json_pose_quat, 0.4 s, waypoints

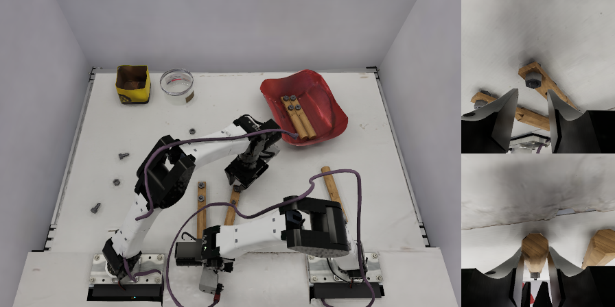R 93 29 21, 28 -6 -96, 22 98 0, 27. L 244 -8 52, 0 0 -100, -70 -71 0, 38. Camera -164 18 978, 49 0 -87, -1 -100 0
{"right": {"position": [0.093, 0.029, 0.021], "rotation": [0.142, 0.109, 0.984, -0.015], "gripper": 0.027}, "left": {"position": [0.244, -0.008, 0.052], "rotation": [0.000, -0.925, 0.381, 0.000], "gripper": 0.038}}

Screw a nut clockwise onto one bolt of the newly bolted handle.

{"right": {"position": [0.090, 0.028, 0.019], "rotation": [0.130, 0.108, 0.985, -0.019], "gripper": 0.000}, "left": {"position": [0.246, -0.010, 0.037], "rotation": [0.003, -0.926, 0.376, 0.005], "gripper": 0.039}}
